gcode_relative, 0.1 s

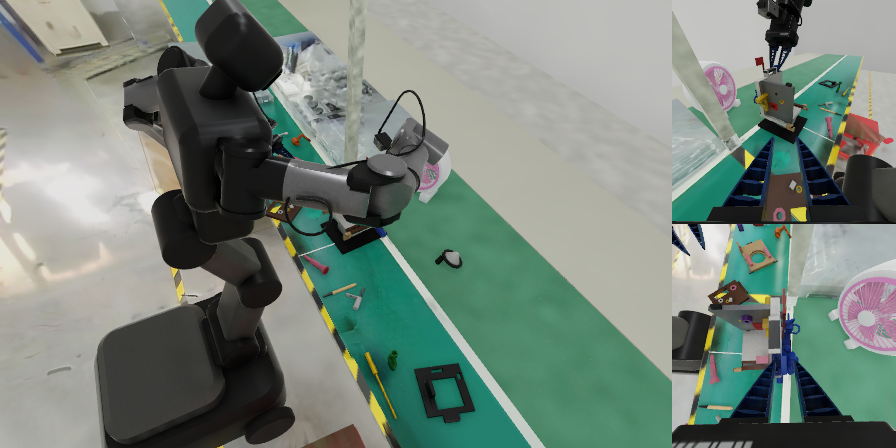R 434 -70 225, -3 50 -86, 100 7 1, 25. L 226 165 198, 56 -78 -27, -81 -58 2, 30. Camera -130 -892 1081, 31 62 -73, 90 -43 1

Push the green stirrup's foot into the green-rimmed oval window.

T1 G91 G1 X0.4 Y-0.6 Z1.9 A0.1 B-0.1 C-0.1 S25.4
T2 G91 G1 X0.0 Y0.0 Z0.0 A0.0 B0.0 C0.0 S30.7
